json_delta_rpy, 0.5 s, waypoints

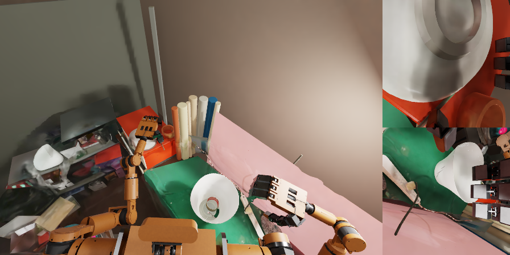R 218 -409 343, 0 11 -99, -96 -28 -3, 61, tips -131 -49 135, -163 -118 131, -140 -147 129, -116 -172 116. L 712 193 215, -7 -11 -99, 75 65 -13, 115, tips -133 43 140, -208 171 111, -183 202 108, -154 225 98. Camera -52 -51 1210, 66 0 -75, 3 -100 3

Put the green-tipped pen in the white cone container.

{"right": {"position": {"x": -0.2, "y": 0.1, "z": -0.2}, "rotation": {"roll": 0.0, "pitch": 0.1, "yaw": 0.0}, "grip": 0.53, "thumb": {"thumb_x": 0.0, "thumb_y": -0.2, "thumb_z": -0.2}, "index": {"index_x": 0.4, "index_y": 0.3, "index_z": 0.1}, "middle": {"middle_x": 0.4, "middle_y": 0.3, "middle_z": 0.1}, "ring": {"ring_x": 0.4, "ring_y": 0.3, "ring_z": 0.1}}, "left": {"position": {"x": -2.2, "y": -1.0, "z": 7.9}, "rotation": {"roll": 0.1, "pitch": 0.0, "yaw": -0.2}, "grip": 0.94, "thumb": {"thumb_x": 0.4, "thumb_y": -0.4, "thumb_z": 0.3}, "index": {"index_x": 0.6, "index_y": -0.4, "index_z": 0.4}, "middle": {"middle_x": 0.5, "middle_y": -0.4, "middle_z": 0.4}, "ring": {"ring_x": 0.5, "ring_y": -0.4, "ring_z": 0.4}}}
